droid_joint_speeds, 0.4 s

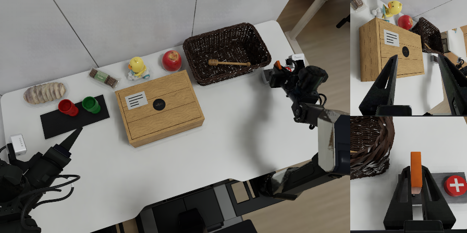R joints -24 107 -40 -33 13 -8, 403 -478 86, 86 -15 -48, -17 -99 0, 10. L joints -5 84 -78 24 -32 -45, 319 206 295, 69 -62 -38, -9 -59 80, 45. Camera 132 9 855, 26 -9 -96, -31 -95 0

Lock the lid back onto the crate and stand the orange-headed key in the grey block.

[-0.01, 0.03, 0.04, -0.07, 0.01, -0.01, 1.00, 0.00, 0.00, 0.00, 0.00, 0.00, 0.00, 0.50]
